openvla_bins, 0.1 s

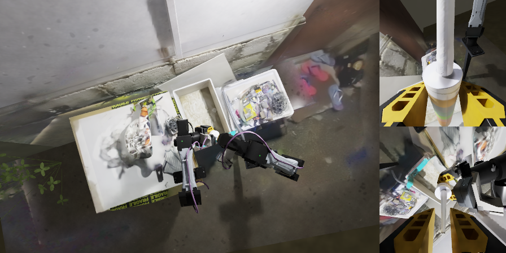R 158 63 1029, -36 -14 92, -87 -32 -39, 21. L 116 42 1131, 86 -14 49, 5 98 19, 46. Camera 1367, 0 -5 -100

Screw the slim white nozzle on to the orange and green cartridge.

128 127 129 128 128 128 19 128 128 128 129 128 129 0
